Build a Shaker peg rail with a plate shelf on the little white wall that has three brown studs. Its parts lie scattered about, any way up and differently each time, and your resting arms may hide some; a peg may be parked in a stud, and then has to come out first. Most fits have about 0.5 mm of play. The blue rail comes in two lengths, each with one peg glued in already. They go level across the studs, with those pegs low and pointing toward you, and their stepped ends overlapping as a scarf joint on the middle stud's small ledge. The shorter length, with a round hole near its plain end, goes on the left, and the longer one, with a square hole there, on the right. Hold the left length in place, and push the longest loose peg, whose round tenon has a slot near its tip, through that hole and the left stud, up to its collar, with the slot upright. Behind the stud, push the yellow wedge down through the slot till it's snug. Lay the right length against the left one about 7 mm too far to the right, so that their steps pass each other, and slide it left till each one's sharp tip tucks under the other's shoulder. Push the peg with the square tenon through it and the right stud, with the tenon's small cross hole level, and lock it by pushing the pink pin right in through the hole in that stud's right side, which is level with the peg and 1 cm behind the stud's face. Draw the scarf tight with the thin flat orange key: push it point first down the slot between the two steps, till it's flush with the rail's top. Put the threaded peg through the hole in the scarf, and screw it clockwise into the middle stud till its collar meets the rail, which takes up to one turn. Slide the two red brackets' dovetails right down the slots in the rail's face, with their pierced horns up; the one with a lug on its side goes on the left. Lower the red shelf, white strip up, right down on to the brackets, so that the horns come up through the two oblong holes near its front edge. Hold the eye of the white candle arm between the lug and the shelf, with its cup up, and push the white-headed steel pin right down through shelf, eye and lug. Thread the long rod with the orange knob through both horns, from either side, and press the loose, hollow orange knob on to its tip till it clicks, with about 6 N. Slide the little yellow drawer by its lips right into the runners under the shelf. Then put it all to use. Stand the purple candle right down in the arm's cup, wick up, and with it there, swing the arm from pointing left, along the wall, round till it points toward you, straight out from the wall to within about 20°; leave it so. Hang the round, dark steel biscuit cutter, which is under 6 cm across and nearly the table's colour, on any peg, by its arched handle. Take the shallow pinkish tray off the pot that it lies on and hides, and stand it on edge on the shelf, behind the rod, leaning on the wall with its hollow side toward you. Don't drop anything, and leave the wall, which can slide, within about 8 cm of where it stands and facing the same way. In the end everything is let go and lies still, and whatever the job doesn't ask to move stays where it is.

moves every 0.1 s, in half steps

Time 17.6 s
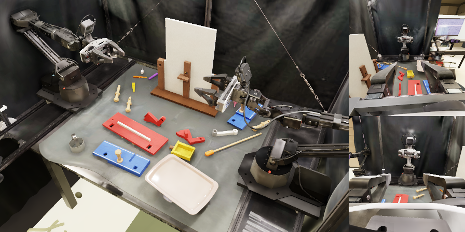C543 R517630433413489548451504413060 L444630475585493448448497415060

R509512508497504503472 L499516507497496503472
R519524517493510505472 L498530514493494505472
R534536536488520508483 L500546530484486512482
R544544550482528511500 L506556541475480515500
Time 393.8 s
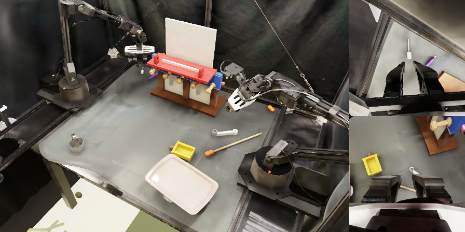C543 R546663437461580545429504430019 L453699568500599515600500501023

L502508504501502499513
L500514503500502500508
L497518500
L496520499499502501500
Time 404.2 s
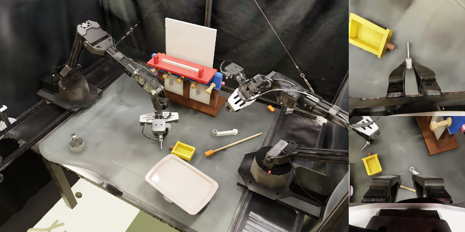C543 R546663437461580545429504430019 L485707441503599484400502495013

L495522506
L492522506
L489524506
L489526506
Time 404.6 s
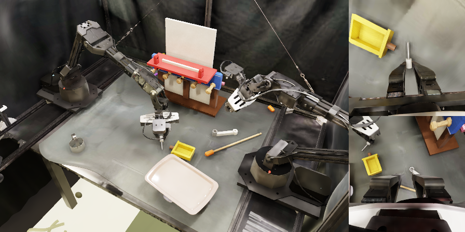C543 R546663437461580545429504430019 L485707440503599484400503495013

L489526506
L489524506
L489522506
L489520506
L489520506
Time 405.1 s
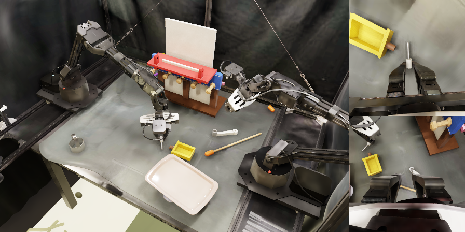C543 R546663437461580545429504430019 L485708441503599484400502495013

L489520506
L492516503
L494510503
L499504501
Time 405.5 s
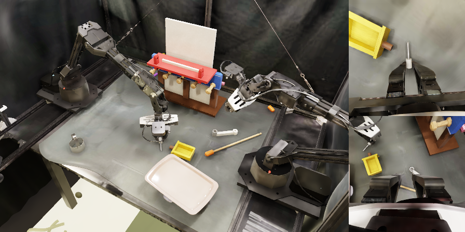C543 R546663437461580545429504430019 L484710441502599485400501495013

hold
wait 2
L500502500500500500514
L500500500500500500512
L500500500500500500510
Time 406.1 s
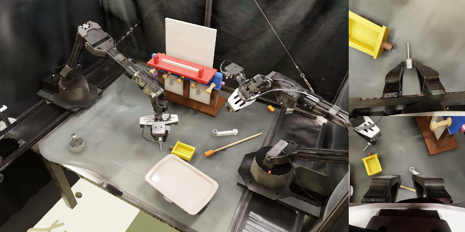C543 R546663437461580545429504430019 L484710441502599485400501495023

hold
L500494503
L500488506
L500484506
L500476506
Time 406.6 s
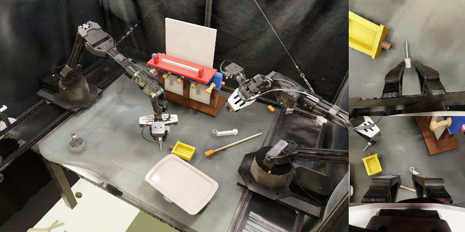C543 R546663437461580545429504430019 L483710442500599486400499495024

L505458507
L506444508
L509432508
L513432506497498494500
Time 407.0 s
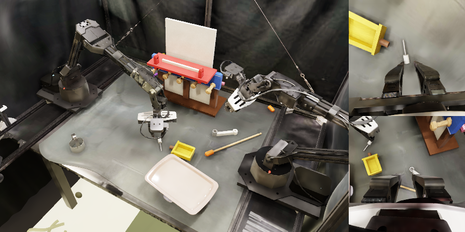C543 R546663437461580545429504430019 L481705443498599487400498496024

L516444503497498494500
L517460502495496493500
L516470503497496494500
L516472503497496494500
